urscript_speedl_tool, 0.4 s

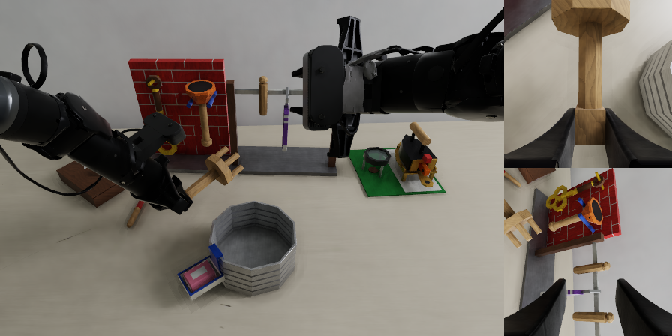R 64 212 432, -60 38 71, 6 -86 51, 41. L -127 388 409, 43 85 31, 67 -7 -74, 22. Camera 452, -1 62 78, 100 2 0

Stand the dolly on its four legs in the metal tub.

speedl(in_tool([0.180, -0.101, 0.041, 0.27, 0.30, -1.54]), a=5) # right
rq_move(154) # right
speedl(in_tool([0.051, 0.139, -0.120, -0.38, 0.26, -1.28]), a=5) # left
rq_move(255) # left
